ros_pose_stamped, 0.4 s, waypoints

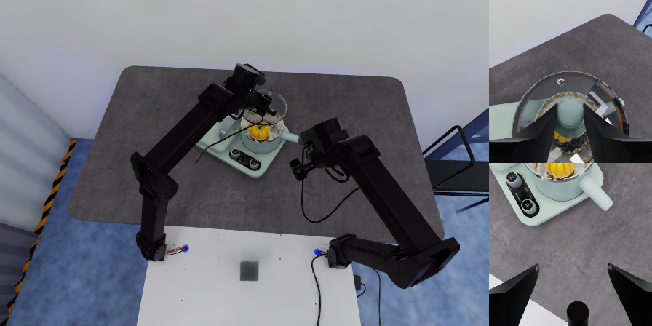R 253 -188 211, 36 20 -91, 50 -87 1, 87. L 443 -45 277, 59 -49 -65, -63 -77 1, 30. Camera -124 -12 920, 46 3 -89, 3 -100 -1
right_pose: {position: {x: 0.2529, y: -0.1885, z: 0.2110}, orientation: {x: -0.944, y: -0.252, z: -0.204, w: 0.052}}
right_gripper: {position: 0.0871}
left_pose: {position: {x: 0.4431, y: -0.0448, z: 0.2773}, orientation: {x: 0.856, y: -0.303, z: 0.394, w: 0.145}}
left_gripper: {position: 0.0303}

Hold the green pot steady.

right_pose: {position: {x: 0.2564, y: -0.1873, z: 0.2140}, orientation: {x: -0.942, y: -0.252, z: -0.213, w: 0.055}}
right_gripper: {position: 0.0878}
left_pose: {position: {x: 0.4480, y: -0.0471, z: 0.2250}, orientation: {x: 0.857, y: -0.292, z: 0.401, w: 0.141}}
left_gripper: {position: 0.0000}
